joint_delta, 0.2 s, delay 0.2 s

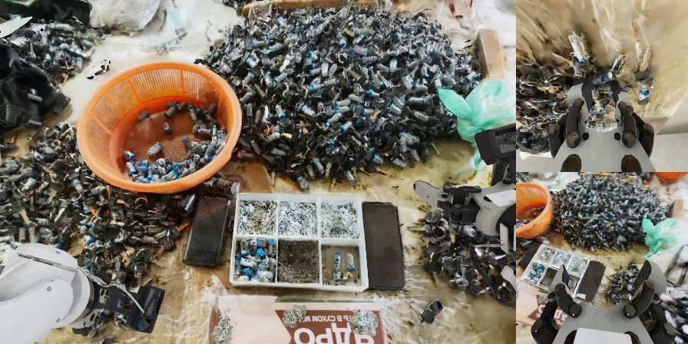R joints -69 -50 84 -136 -55 25 79, 456 -240 232, 81 14 -56, 15 -99 -2, 121. L joints -30 -34 56 -104 58 -46 -20, 356 338 13, 0 0 -100, -94 35 0, 32. Camera 275 71 717, 41 -5 -91, -12 -99 0

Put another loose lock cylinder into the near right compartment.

L394510517452414446448468
